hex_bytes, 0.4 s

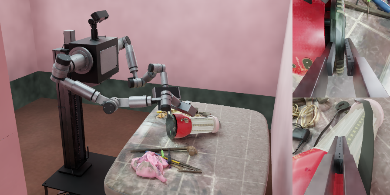R 269 729 1687, 55 63 55, 70 2 -71, 0. L 137 730 1689, 11 76 -64, -96 -7 -25, 11. Camera 862, 0 34 94, 100 0 0

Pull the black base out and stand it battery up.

8017F9802800800800FFF80F8E07EA800800800FFF
